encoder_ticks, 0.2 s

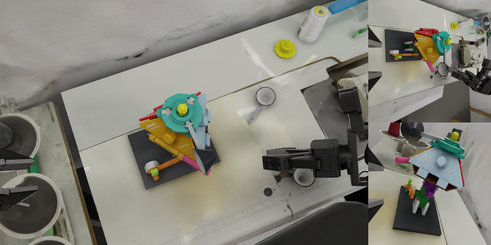R joints 82 -67 -36 -141 -96 15 15, 224 -174 163, 42 81 -41, 27 -54 -80, 39. L joints 47 88 59 -130 51 28 -70, 318 222 335, -6 -70 -71, -100 9 0, 34. Camera 148 47 799, 32 -14 -94, -39 -92 0
2975,1290,1633,447,961,2221,2217,39,2583,3046,2714,566,2626,2365,1252,34

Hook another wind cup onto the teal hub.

3032,1353,1579,424,1132,2257,2181,49,2583,3046,2714,566,2626,2365,1252,35
